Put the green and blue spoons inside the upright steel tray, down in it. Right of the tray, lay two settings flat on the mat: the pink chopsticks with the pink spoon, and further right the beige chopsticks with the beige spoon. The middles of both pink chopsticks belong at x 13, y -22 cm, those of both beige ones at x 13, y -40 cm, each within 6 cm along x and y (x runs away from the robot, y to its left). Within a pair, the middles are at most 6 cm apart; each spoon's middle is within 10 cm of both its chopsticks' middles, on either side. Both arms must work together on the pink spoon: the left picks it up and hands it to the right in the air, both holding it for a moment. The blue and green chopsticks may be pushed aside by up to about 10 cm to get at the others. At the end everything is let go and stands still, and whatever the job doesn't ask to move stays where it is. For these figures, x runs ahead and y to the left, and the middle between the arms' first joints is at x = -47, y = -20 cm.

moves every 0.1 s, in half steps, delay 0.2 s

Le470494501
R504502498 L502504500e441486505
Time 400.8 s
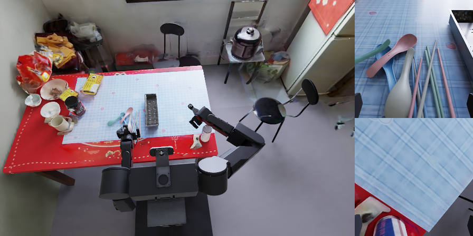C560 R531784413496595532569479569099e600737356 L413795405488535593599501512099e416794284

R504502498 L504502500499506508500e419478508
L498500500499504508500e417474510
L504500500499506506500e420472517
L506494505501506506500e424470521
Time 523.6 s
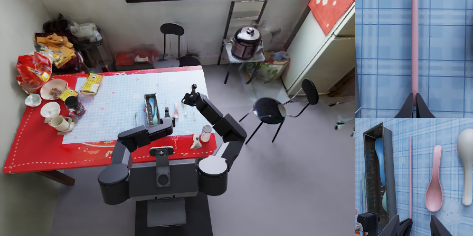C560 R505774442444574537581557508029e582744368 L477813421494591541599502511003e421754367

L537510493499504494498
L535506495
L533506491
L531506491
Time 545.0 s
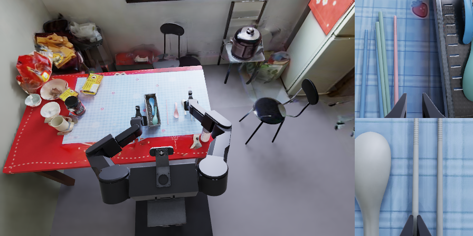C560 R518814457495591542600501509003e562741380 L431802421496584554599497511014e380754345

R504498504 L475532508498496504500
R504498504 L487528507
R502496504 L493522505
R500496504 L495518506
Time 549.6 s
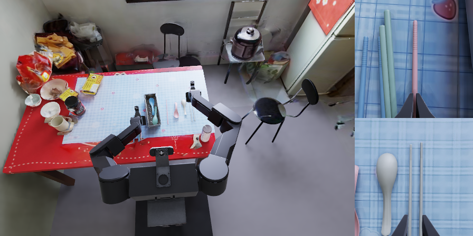C560 R521787457496590543600500510013e572728381 L427814426494586550599498514003e384757346

L467440513507500507500
L461454506505498507500
L462460502503498506500
L463454507507498507500
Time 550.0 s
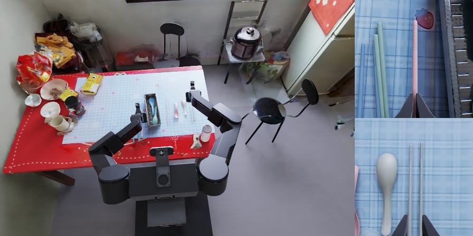C560 R521787457496590543600500510013e572728381 L430805427497587550599496513003e383754348

L461452510507498507500
L463460507505498507500
L463462507505498507500
L463462505505498507500
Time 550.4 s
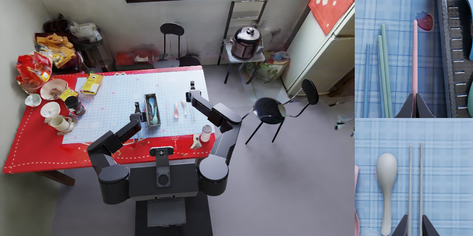C560 R521787457496590543600500510013e572728381 L430801427497587550599496513002e382752349

L463462507505498507500
L461466506505498507500
L463472507505498507500
L463476505505496507500
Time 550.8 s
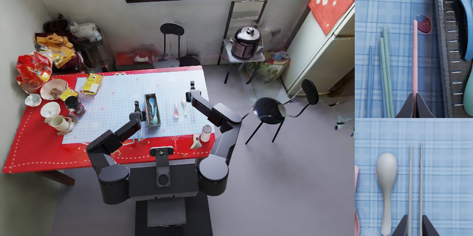C560 R521787457496590543600500510013e572728381 L430798427497587550599496512002e381751349

L461478504505496507500
L463478505505498507500
L463478505505498507500
L463478505503498506500
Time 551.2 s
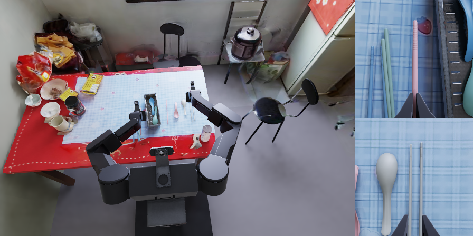C560 R521787457496590543600500510013e572728381 L429798427497586550599496513002e381750349

L473484506504498504500
L490490503
L496498498
L496500498
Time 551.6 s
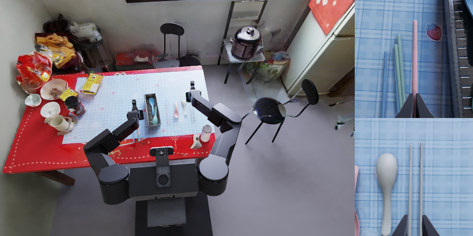C560 R521787457496590543600500510013e572728381 L425795427494586551599498514002e379748349

L494502499
hold
hold
L525502512
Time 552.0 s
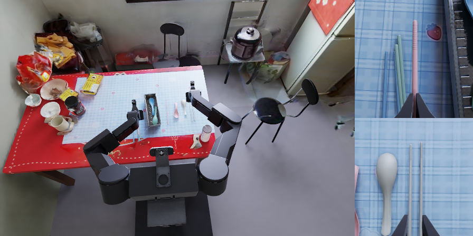C560 R521787457496590543600500510013e572728381 L425795427494585552599499514002e379748349

L552504525500500496500
L581502538501504494500
L584502530501506492500
L592500529501506492500
L587504532499504492500
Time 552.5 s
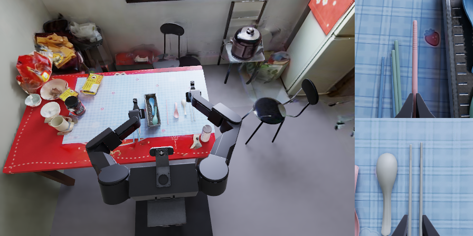C560 R521787457496590543600500510013e572728381 L428795431493585552599499515002e383749352

L605504540499506490500
L588498528501504492500
L580500526501504492500
L587502532501504492500
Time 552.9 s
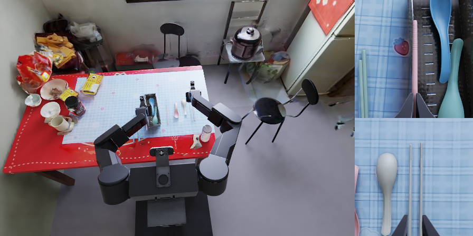C560 R521787457496590543600500510013e572728381 L439796436496585553599497514002e392750358

L607502536499504490500
L592496525499506492500
L582496524499504492500
L581500532501502492500
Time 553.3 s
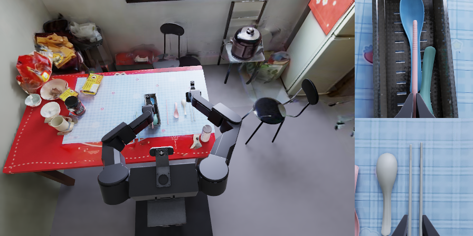C560 R521787457496590543600500510013e572728381 L452797442499585553599494512002e402751363

L607500536501504490500
L592494521499506490500
L582492522499504492500
L581496532499500492500
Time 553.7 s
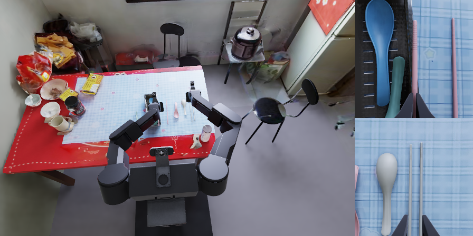C560 R521787457496590543600500510013e572728381 L460798446500585553599493511002e411751367

L607496534499502490500
L595492519499504490500
L579510515499502490500
L570528521499502492500
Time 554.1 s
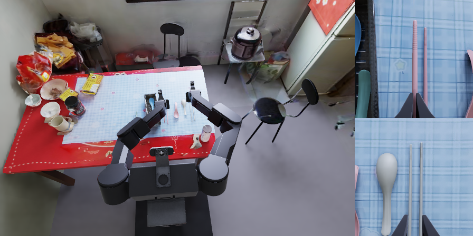C560 R521787457496590543600500510013e572728381 L471799452503584554599490510002e422749370

L568524508495502493500e567486512
L558524499497502494500
L536526503
L537534491
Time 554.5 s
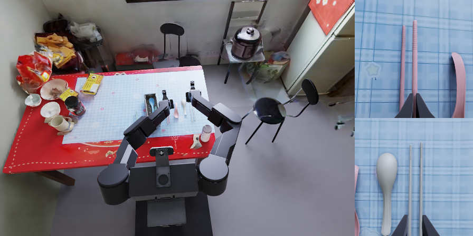C560 R521787457496590543600500510013e572728381 L477804456506584553598486511002e430748372

L543528488496502496500
L547524488497504494500
L548524484497504494500
L543520486497502494500
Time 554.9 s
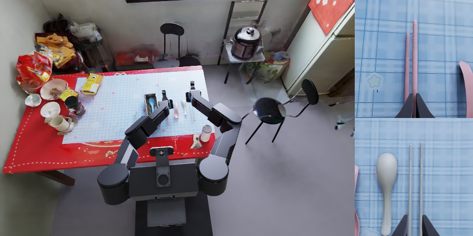C560 R521787457496590543600500510013e572728381 L475807458504583555599488511002e432748372

L545516486497504494500
L547512488497504494500
L547514486497502494500
L548516484497502494500
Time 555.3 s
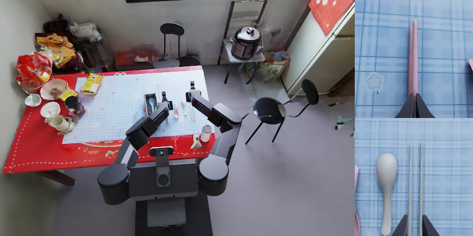C560 R521787457496590543600500510013e572728381 L474811458504583555599489510002e433749372

L548516484497504492500e526496502
L547510486497504492500e524494502
L537502491
L533504491
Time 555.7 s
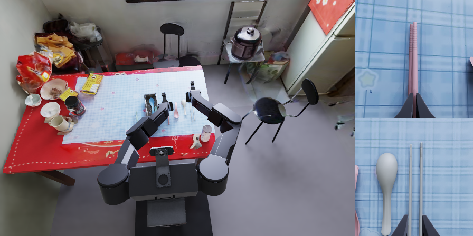C560 R521787457496590543600500510013e572728381 L476813457506583555598485511003e434749372

L535502491
L535502489
L535502491
L535502491
L529502491
